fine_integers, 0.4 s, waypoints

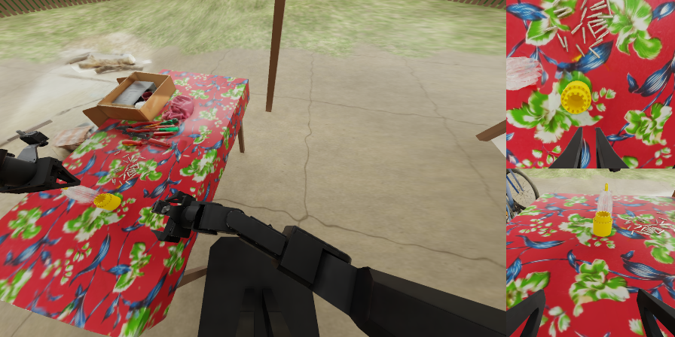R 309 294 92, 10 96 -27, 99 -11 0, 83. L 381 533 161, 21 0 -98, 20 -98 4, 11. Base. Camera 217 26 521, 51 1 -86, 1 -100 0
30855,29423,9222,-14962,-13487,-11388,8254,38121,53330,16136,30906,3164,3342,1092,0,0,0

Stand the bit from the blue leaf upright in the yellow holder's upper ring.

30849,29428,9224,-14940,-13475,-11397,8209,41075,54909,15389,31257,7273,1140,1105,27,2,-43
